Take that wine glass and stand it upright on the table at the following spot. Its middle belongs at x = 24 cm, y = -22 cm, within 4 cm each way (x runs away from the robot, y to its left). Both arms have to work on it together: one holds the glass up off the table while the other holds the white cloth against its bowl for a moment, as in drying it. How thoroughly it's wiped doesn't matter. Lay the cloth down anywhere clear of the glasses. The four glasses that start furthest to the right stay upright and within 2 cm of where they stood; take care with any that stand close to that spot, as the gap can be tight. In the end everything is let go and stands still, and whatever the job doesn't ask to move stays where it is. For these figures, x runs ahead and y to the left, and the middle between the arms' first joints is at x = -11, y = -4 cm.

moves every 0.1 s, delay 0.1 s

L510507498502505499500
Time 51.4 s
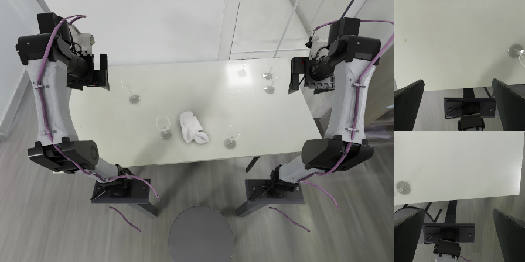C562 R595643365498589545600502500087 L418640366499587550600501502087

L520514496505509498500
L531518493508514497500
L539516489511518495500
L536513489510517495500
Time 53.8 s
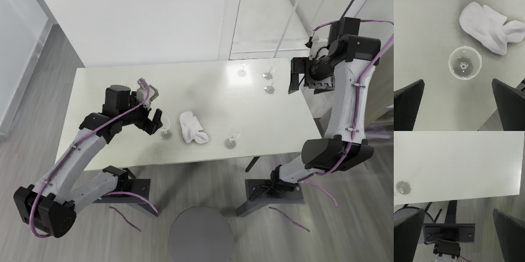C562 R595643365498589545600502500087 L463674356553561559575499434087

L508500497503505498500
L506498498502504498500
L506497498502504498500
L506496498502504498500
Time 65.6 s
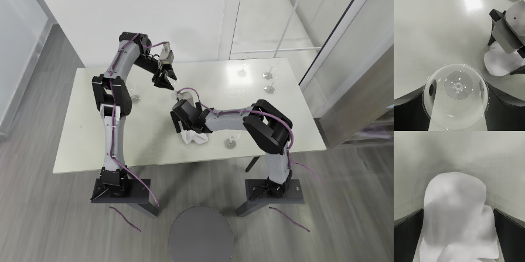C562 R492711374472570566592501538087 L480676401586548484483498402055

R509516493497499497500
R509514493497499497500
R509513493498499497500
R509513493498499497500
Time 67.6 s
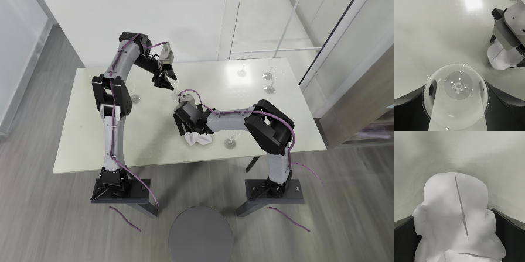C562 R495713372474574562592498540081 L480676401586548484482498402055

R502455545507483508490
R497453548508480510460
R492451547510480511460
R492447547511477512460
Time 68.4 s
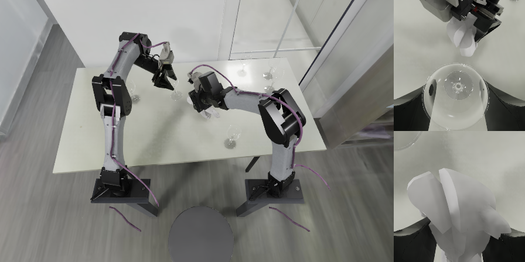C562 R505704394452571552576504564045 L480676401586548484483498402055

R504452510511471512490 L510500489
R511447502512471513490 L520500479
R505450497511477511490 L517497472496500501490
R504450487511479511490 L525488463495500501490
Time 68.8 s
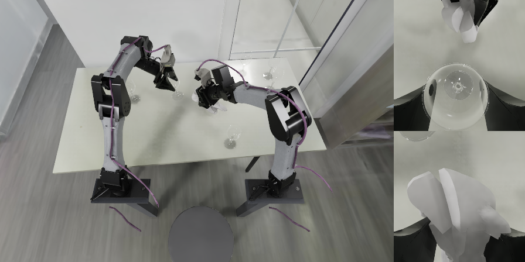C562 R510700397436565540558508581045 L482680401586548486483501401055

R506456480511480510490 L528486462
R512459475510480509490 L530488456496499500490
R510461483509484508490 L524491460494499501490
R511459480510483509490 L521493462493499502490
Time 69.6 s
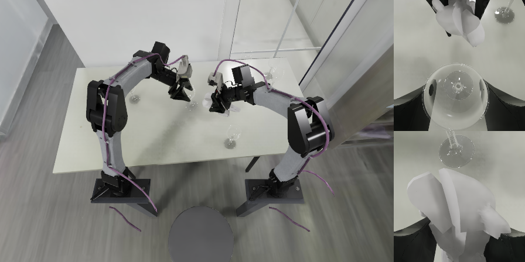C562 R519690382420557520531510595045 L499677385587547485482502402055

R485469493509489508490 L500497486497499501490
R483472493507490507490 L499498489
R482472494507492506490 L499496489
R483472496507493506490 L499495489
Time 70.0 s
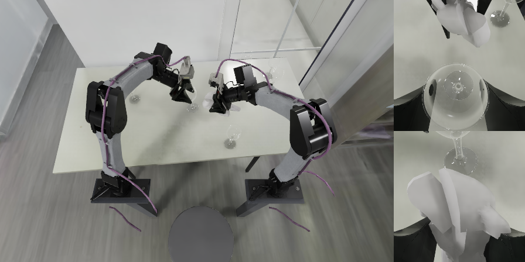C562 R518688380417554515523508597045 L500677384587548485483499401055

R485473500507495506490 L499495489
R486473504507496506490 L500495492
R484473505507496505490 L501498495
R483473506507497505490 L501501497
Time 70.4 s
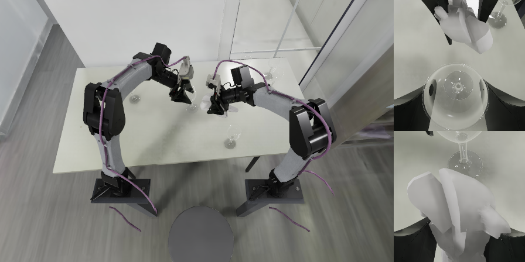C562 R515687378416553513520508598045 L499675382587548485484500401055

R483473509507498505490 L500503498
R486474511507499505490
R489475512506499505490
R491476511506499505490
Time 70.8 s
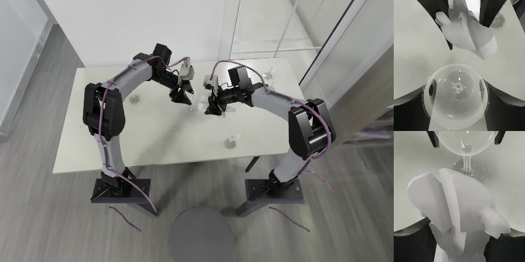C562 R513687377416553511518507598045 L499676381587548485483499401055

R492476511506499505490
R492476511506499505490
R492476511506499505490
R493479508505499504490
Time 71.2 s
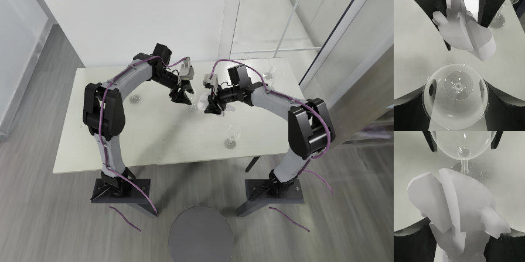C562 R512686378415552512518506598045 L499676381587548485483499401055

R496487503503499503490
R497492501
R498494500
R499495499
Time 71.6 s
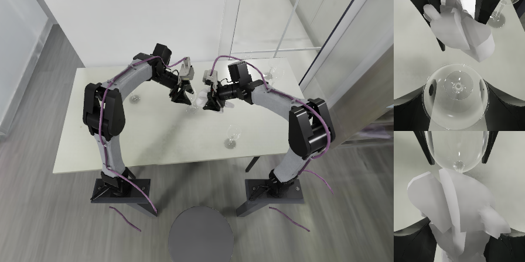C562 R511682380414549514517503598045 L499676381586548485483499401055

R499496499
R500497500
R500497500
R500498500
R500498500
R500498500
R500498499
R500498499
R500498500
hold
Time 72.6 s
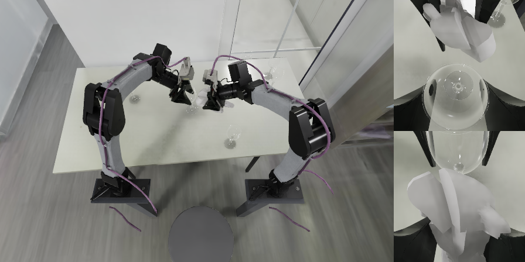C562 R510681380413548513517503598045 L499676381586548485483499401055

hold
hold
hold
R499500500
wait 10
R498501505
R496502508
R494504511500501501490
R494508510
R494513508497500500490
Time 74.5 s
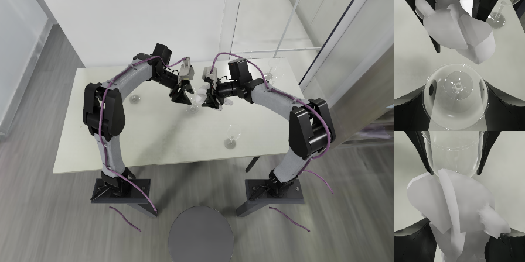C562 R509678382412546515517500599044 L499676381587548485483499401055

R494516506496500500490
R493516506496500500490
R492516505496500500490
R494515504496500500490 L502499498
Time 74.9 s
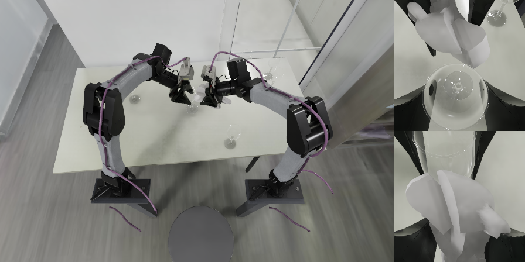C562 R508679384412545516518500598044 L499676382586549486484499401055

R496514502496500499490 L503498497
R497513501496499499490 L504498496
R497513501497499499490 L504498497
R497513501497499499490 L504498497
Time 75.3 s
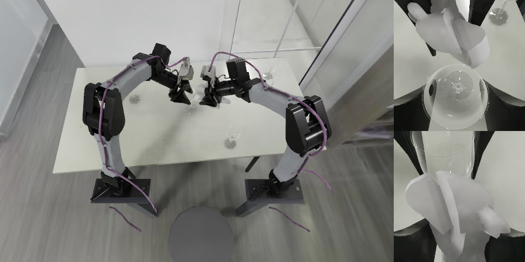C562 R507679384412544516518500598044 L498676382586549486485499401055

R497513501497499499490 L503498497
R497513501497499499490 L503498497
R497512501497499499490 L504497497
R498511501 L504496496
R498510501 L504496496
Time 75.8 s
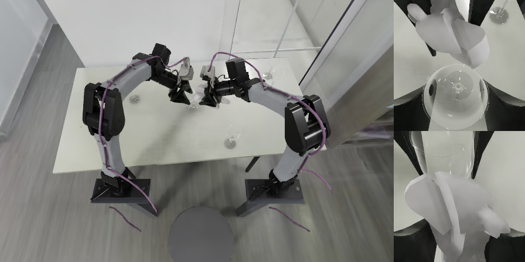C562 R507680384412544515517501598044 L498677382586550487485499401055

R498510500 L505496496
R498510500 L505496496
R498510500 L505496496
R498510500 L505496496
R498510500 L505496496
R498510500 L505496496
R498510500 L505496496
R498510500 L505496496
R513511498497501499490 L505497496
R528511496497501498490 L505496496
R529511495497501498490 L504496496
R538513495498504497490 L510499498499499500490
R544513494498506496490 L511503504500494502490
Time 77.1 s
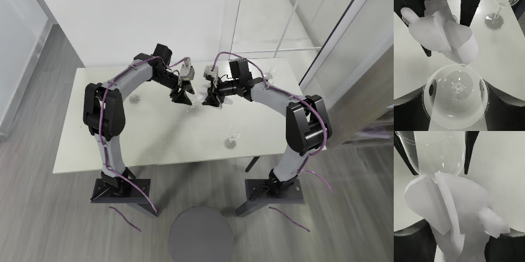C562 R510680385412545515518503598044 L500676381587547484483499402055

R551514493496507496490 L512507505499491504490
R542512494497506497490 L504508504497490506490
R541513494497506496490 L506509507496487508490
R543515492496507496490 L511510510498484508490
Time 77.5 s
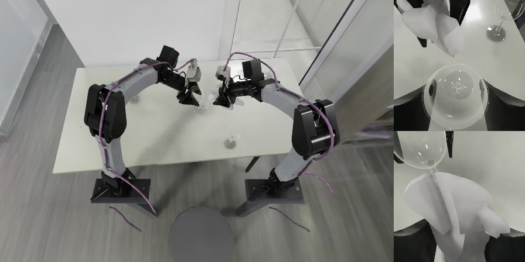C562 R522682386415548522526503596044 L507675379589544485483500402055

R550516493496509495490 L516511510498483509490
R541514494497507496490 L509512509496484509490
R540514494497507495490 L509512513496482509490
R543516493496508495490 L511513516498480509490
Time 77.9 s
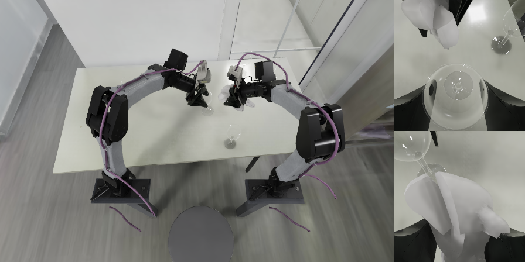C562 R535683386419551528535504594044 L516676379589545491490499401055

R551518493496510494490 L516514516498479509490
R542516493497509495490 L510515515498482509490
R541516493496509494490 L509516518498481509490
R543517492495509494490 L511518522498479509490
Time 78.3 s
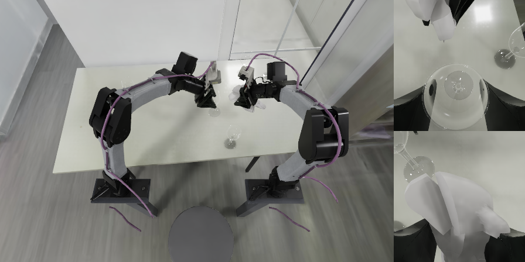C562 R547685387424555534544505590044 L524677378588547498499498400055

R550518493495511494490 L517520524499478509490
R541515494497508495490 L513521524499480508490
R540515493497508495490 L514520527499480508490
R543516492496509494490 L517515531501479507490
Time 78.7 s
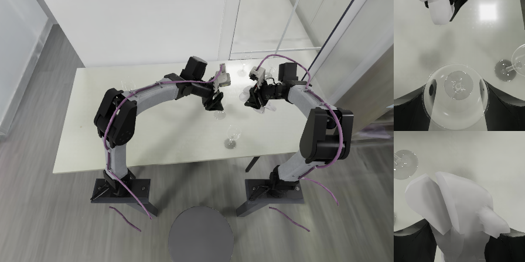C562 R559687388429559540553506585044 L531679377587550504507496400055

R549517492495510494490 L522512532502478507490
R540516492496508495490 L517510529503480506490
R539515494496508495490 L516511530503479506490
R542516495495509495490 L518511532503478505490
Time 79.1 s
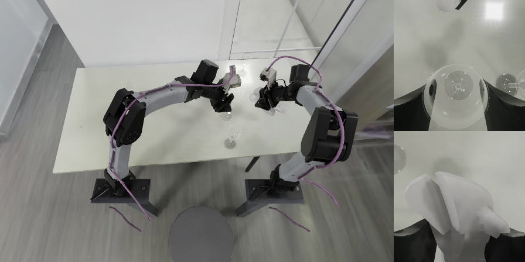C562 R571689388436562545561505579044 L539682377584553511516495402055

R549517496494510494490 L522511533503477505490
R540516497495508495490 L516511531503479505490
R539519497496508495490 L516512531503479505490
R540523496495508495490 L517513532503478505490
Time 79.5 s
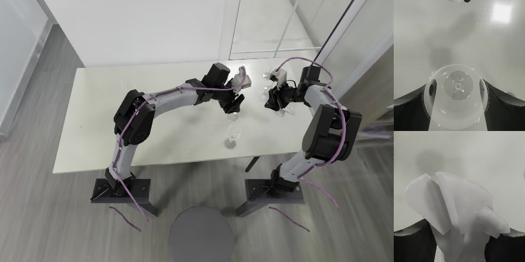C562 R583691388444566550568504573044 L548684378581555519526495404055

R544526496495509495490 L518514532503478506490
R534532496495507496490 L511520529503480506490
R523533496497504497490 L503523528503482505490
R513535493496503499490 L497522529504484504490
